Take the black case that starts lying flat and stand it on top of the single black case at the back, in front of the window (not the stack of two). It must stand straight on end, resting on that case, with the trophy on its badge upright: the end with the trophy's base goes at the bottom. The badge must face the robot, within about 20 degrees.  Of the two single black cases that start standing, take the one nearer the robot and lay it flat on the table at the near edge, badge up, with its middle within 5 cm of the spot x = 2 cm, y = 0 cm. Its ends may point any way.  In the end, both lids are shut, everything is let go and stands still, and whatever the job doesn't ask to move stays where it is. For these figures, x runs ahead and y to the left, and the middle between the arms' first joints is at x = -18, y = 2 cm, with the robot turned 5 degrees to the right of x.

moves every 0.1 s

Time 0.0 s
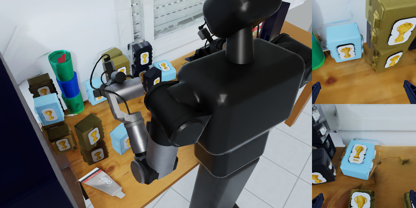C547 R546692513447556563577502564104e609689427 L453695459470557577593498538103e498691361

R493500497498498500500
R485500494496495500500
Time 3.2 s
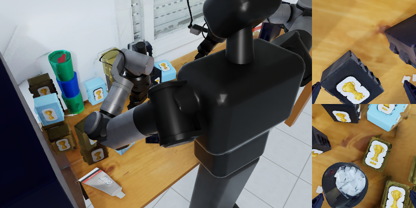C547 R549687496461589525554501584104e638624477 L491713444506598517558483580103e461668380

R503500501 L515504485492474500500
Re500505500 L511509483492473503500
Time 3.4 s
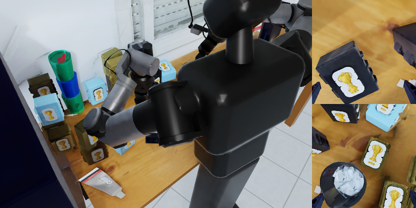C547 R549686496461588525554500584104e638624476 L494714441503599512539488591103e460666382

Re499505500 L507513481492473506500e492486508
L502518479493475509500
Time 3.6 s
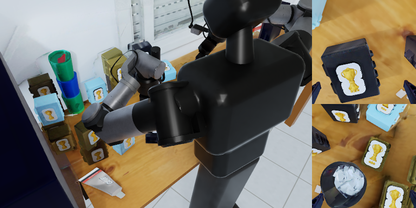C547 R550686496461588525554501584104e639624476 L495718437496600506520495598103e459664383

L499522479494477511500
L497522485496486508500
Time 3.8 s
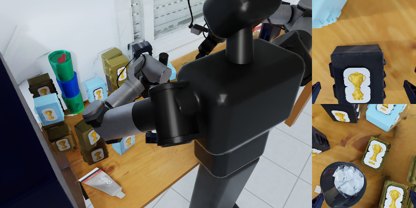C547 R550686496461588525554500584104e639624476 L495721434490599502506499600103e459663384

L496519493499495504500
L498511497e495493500
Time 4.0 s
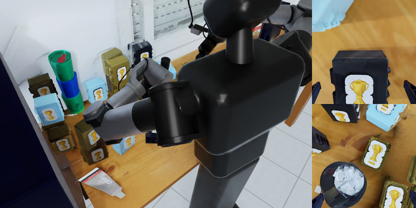C547 R550686496461588525554500584104e639625476 L494725432487599501502500600103e459663384

L500504498e494491503
L498499501
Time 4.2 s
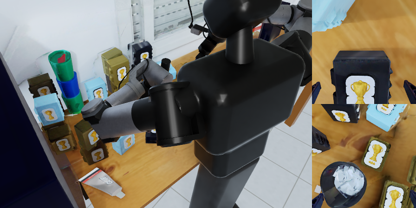C547 R549686496461588525554500584104e639625476 L494726432486599501502500600103e458661384

hold
hold
L500505499
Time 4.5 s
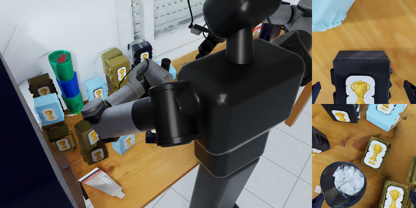C547 R549687496461588525554500584104e639625476 L494726432486599501502500600103e458662384

L499510499500501500500
L497520499e495494500
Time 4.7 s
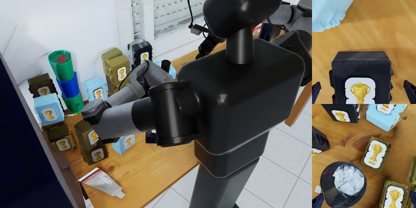C547 R549687496461588525554500584104e639625476 L494729432487599501503499600103e458661384

L496528499499501500500e495493500
L494530498
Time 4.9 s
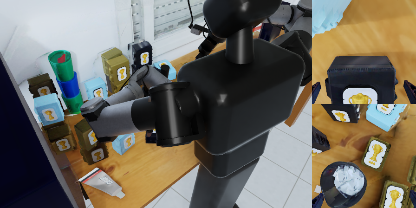C547 R549687496461588525554500584104e639625476 L493735432487599501504500600103e457660384

L494530499
L496523498
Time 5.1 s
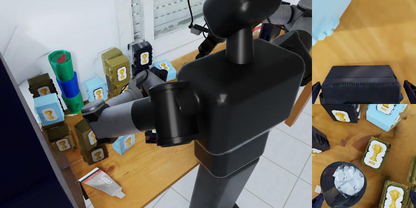C547 R549687496461588525554500584104e639625476 L492740432486599500504500600103e457662383

L498516498
L500508500500500500460
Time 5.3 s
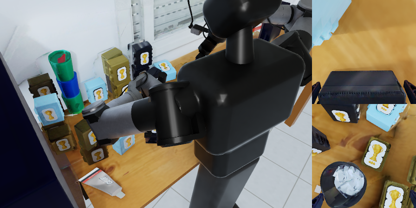C547 R549687496461588525554500584104e639625476 L491743432486599500504500600097e457662382

L501503500500500500460e499497503
L501501500500501500460e498496503
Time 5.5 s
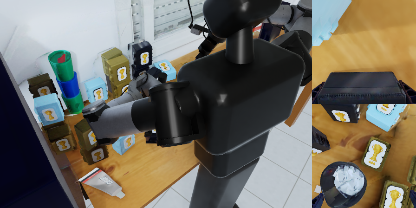C547 R549687496461588525554500584104e639625476 L491743432486599500504500600090e457662383

L501501500500501500460
L501501500500500500460
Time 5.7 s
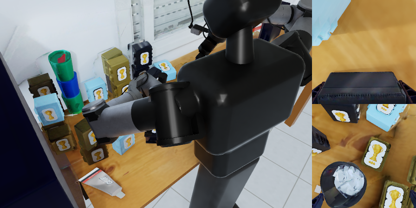C547 R549687496461588525554500584104e639625476 L492743432486599500504500600090e457662383

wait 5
L500491501501502500490
L500482503502504501490
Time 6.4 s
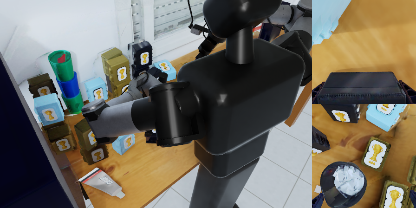C547 R549687496461588525554500584104e639625476 L492741432486599501506500600090e457661383

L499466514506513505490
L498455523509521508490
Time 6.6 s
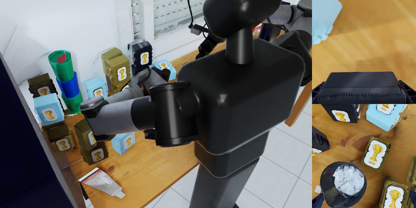C547 R549687496461588525554500584104e639625476 L492734435482598507517496598090e455658385

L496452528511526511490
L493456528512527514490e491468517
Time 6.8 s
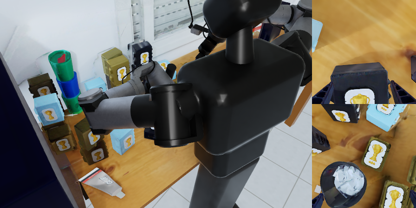C547 R549687496461588525554500584104e639625476 L490725441476595519536490593063e454652388

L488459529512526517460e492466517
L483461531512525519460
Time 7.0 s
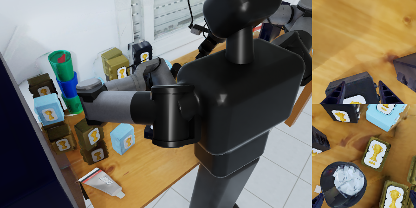C547 R549687496461588525554500584104e639625476 L487716447469589533554488583034e452646392

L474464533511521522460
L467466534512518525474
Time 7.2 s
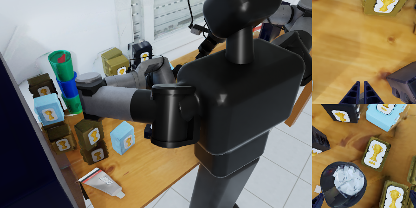C547 R549687496461588525554500584104e639625476 L482709455461580546567491573004e452642393

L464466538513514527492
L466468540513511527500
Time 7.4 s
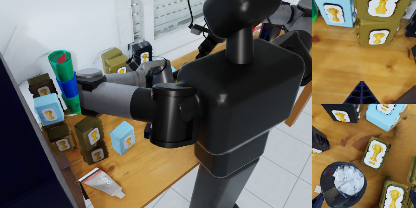C547 R549687496461588525554500584104e639625476 L474702463451566557575498566000e452639395

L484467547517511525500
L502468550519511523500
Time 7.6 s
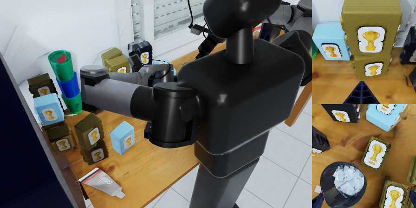C547 R549687496461588525554500584104e639625476 L472695474446548570580503560000e454639399

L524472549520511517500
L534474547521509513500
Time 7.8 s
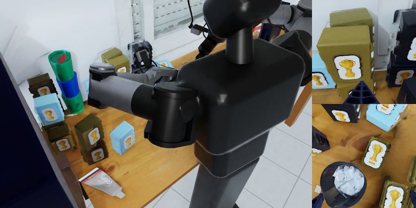C547 R549687496461588525554500584104e639625476 L478689484448530580584503554000e460641405

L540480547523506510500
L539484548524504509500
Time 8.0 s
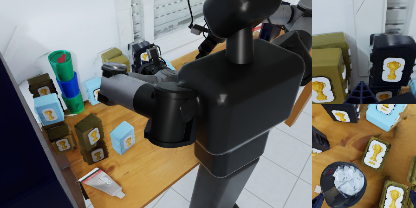C547 R549687496461588525554500584104e639625476 L487684494450512586587499550000e468646411

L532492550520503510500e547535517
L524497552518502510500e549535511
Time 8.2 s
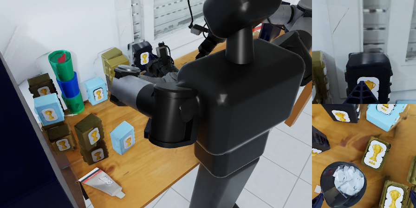C547 R549687496461588525554500584104e639625476 L495682505453496588588498547000e478652414

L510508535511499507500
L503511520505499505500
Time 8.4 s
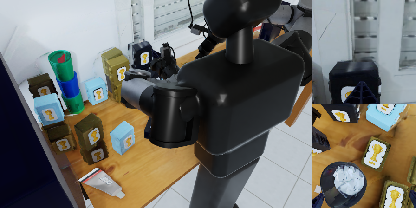C547 R549687496461588525554500584104e639625476 L497684512453488588588499547000e486657416

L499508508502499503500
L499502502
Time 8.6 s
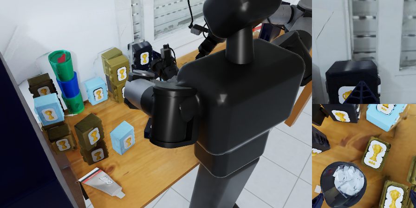C547 R549687496461588525554500584104e639625476 L497685513453486587588500547000e488658416

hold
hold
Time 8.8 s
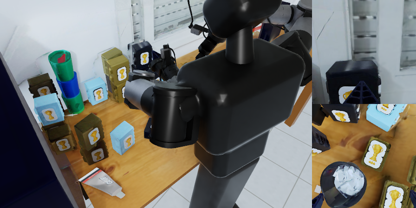C547 R549687496461588525554500584104e639625476 L496685513453486587588500547000e488658416

hold
L499503496498499495540
L498507492495498491540
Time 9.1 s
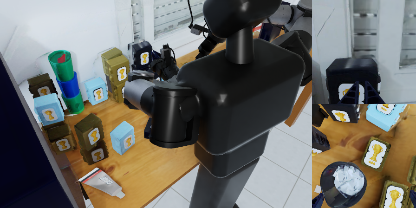C547 R549687496461588525554500584104e639625476 L497686512452490587588497548019e487658415

L496514482490496483540
L496519474487494476540
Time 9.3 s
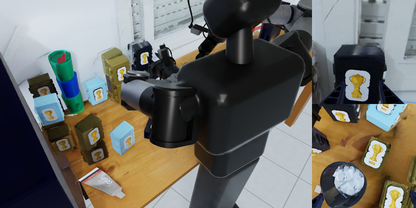C547 R549687496461588525554500584104e639625476 L495690508448504585585489552050e483658414

L500519467485494473540e478508482
L502519464483494474540e479511479
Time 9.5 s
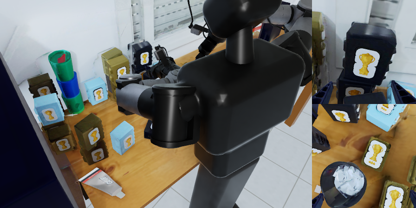C547 R549687496461588525554500584104e639625476 L495695501447524581579481558080e479659411

L501519459482494474530
L500516458482495474516
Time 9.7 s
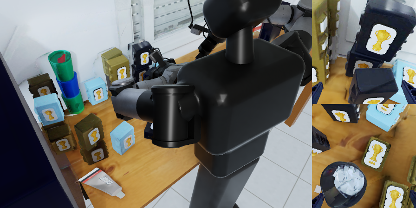C547 R549687496461588525554500584104e639625476 L496699492450545574572475564100e475660407

L499514455481495475505
L499511453481495476500
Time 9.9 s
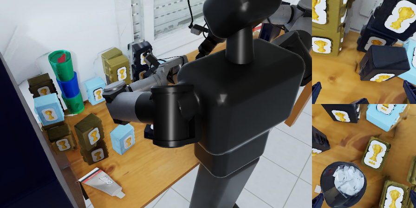C547 R549687496461588525554500584104e639625476 L496703482458564564565472571102e470661402

L499510450481494476500
L499509447480494477500
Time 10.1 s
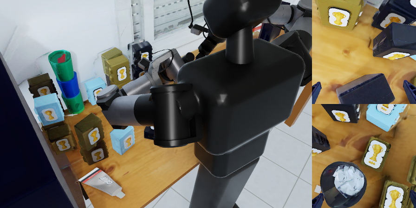C547 R549687496461588525554500584104e639625476 L496706471468579551557473578102e467661398

L500510443479494479500
L500511440478493481500
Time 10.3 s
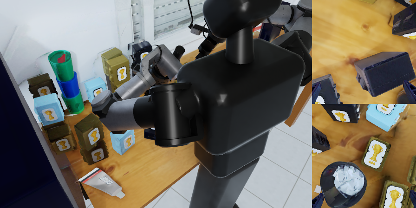C547 R549687496461588525554500584104e639625476 L497708458479591536550478584102e463662393

L498515443477491482500e480490482
L495517448476490483500e482491481
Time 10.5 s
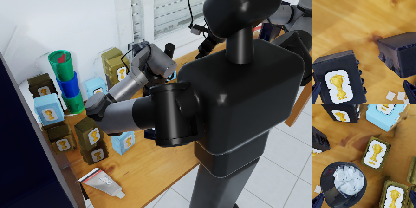C547 R549687496461588525554500584104e639625476 L497711446490598518542488590102e460660390

L490527466480487484500
L486535481484485486500
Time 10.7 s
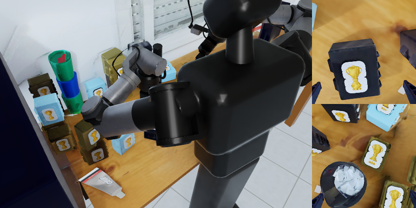C547 R549687496461588525554500584104e639625476 L495717440500600505533496594102e458661386

L489532490490490492500
L494525496496495497500e493493495
